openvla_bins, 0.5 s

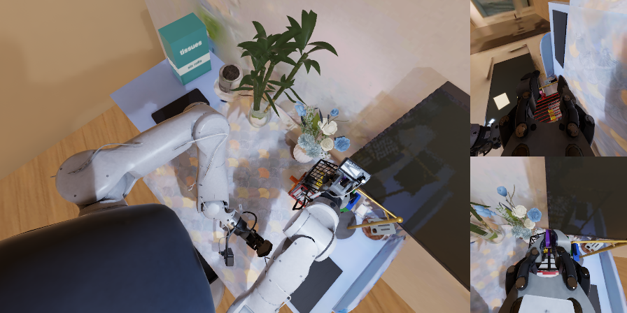R 323 55 674, 62 -52 59, 74 63 -23, 11. L 109 329 825, 76 64 10, -15 3 99, 32. Camera 1020, 0 -36 -93

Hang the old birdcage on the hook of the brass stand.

129 128 127 128 128 128 0 128 128 128 128 128 128 68
